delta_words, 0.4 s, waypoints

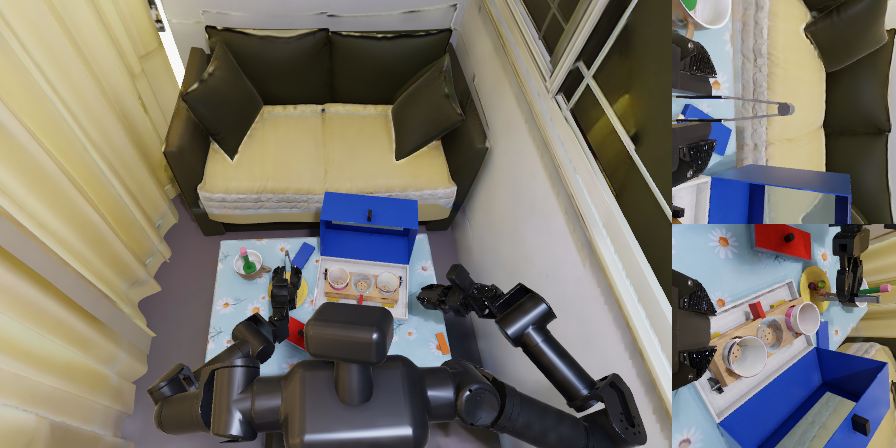R 269 1144 487, -61 70 38, 54 1 84, 0. L -159 1267 636, 1 33 94, 100 1 -1, 24. Camera 1392, 1 84 55, 100 -1 0

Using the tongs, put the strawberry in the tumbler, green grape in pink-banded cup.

R right 0 tipaway 0 L right 38 up 90 away 1 tipaway 1 close 6
